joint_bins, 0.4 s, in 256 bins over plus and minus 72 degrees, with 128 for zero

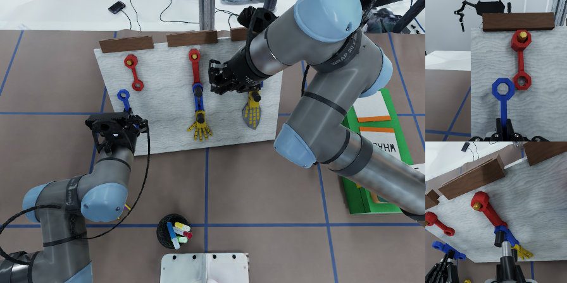R joints 44 -49 104 -76 120 77, 520 -41 306, 19 44 -88, -4 -89 -46, 21. L joints -18 -109 -110 -103 -40 -80, 511 215 192, 88 10 -47, 10 -99 -1, 8. Camera 199 -14 797, 34 -2 -94, -1 -100 2

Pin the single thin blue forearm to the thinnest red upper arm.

129 129 128 126 128 132 15 128 128 128 129 128 128 0
